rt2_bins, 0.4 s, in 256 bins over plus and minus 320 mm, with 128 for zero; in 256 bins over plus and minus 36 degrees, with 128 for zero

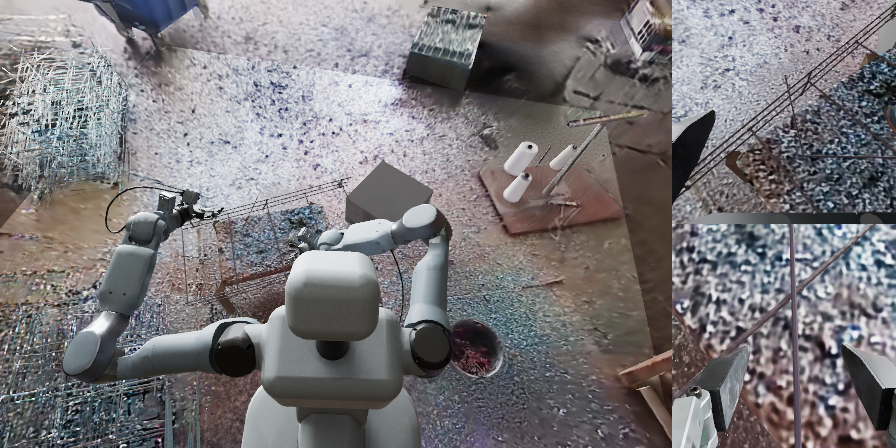R 477 190 274, 27 58 -77, 91 -42 0, 62. L 541 451 522, 74 -31 -60, -38 -92 0, 101. Camera -199 -10 1586, 53 1 -85, 3 -100 0

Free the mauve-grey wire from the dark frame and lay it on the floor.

0 129 129 125 128 128 128 179 128 128 128 128 128 128 0
